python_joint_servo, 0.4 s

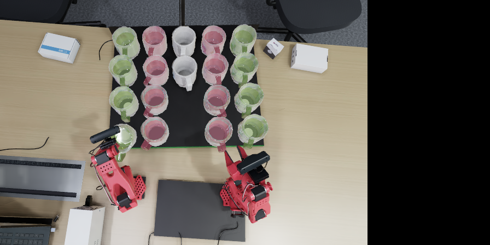R joints -28 -83 29 92 -89, 109 -141 189, 71 37 -60, -46 89 1, 36. L joints -29 -59 39 93 117, 100 253 113, 26 15 -95, 78 -61 11, 4. Camera 2 0 919, 25 1 -97, 6 -100 0
right.servo_j([-0.495, -1.453, 0.498, 1.601, -1.549])
right.gripper.move(0.036)
left.servo_j([-0.505, -1.027, 0.677, 1.617, 2.034])
left.gripper.move(0.004)

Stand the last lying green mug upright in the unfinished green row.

left.servo_j([-0.506, -0.580, 0.485, 1.608, 2.033])
left.gripper.move(0.000)
